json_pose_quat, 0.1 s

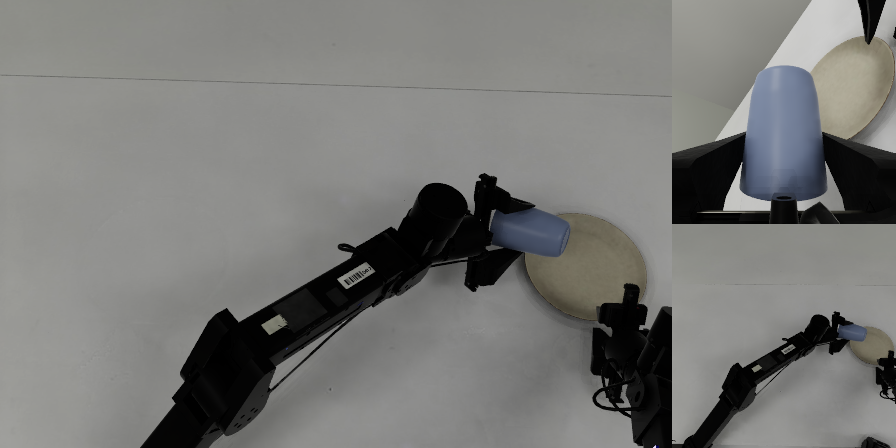R 315 -378 35, 73 -1 -68, 68 -1 73, 33. L 424 -259 112, 34 -90 -27, -57 3 -82, 67. Camera -34 6 883, 51 1 -86, 3 -100 1
{"right": {"position": [0.315, -0.378, 0.035], "rotation": [0.283, 0.653, 0.645, 0.279], "gripper": 0.033}, "left": {"position": [0.424, -0.259, 0.112], "rotation": [0.059, 0.348, -0.715, 0.603], "gripper": 0.067}}

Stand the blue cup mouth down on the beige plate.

{"right": {"position": [0.303, -0.370, 0.052], "rotation": [0.302, 0.621, 0.656, 0.305], "gripper": 0.052}, "left": {"rotation": [0.059, 0.349, -0.715, 0.603], "gripper": 0.027}}
